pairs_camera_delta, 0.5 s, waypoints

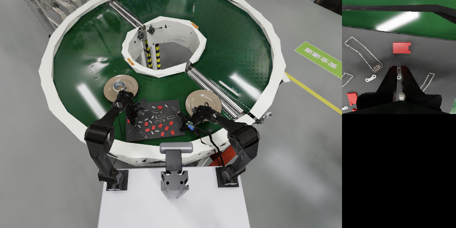R 64 93 1042, -44 45 78, -65 -75 7, 0. L -226 27 1067, -1 47 88, -26 -85 45, 6. Camera 997, 0 -46 -89

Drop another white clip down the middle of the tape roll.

R: position x=+1 y=+6 z=+11 rotation rx=-0.3 ry=+0.8 rz=-0.1 | L: position x=+2 y=-6 z=-12 rotation rx=+0.6 ry=+0.6 rz=-0.9 grip=-6
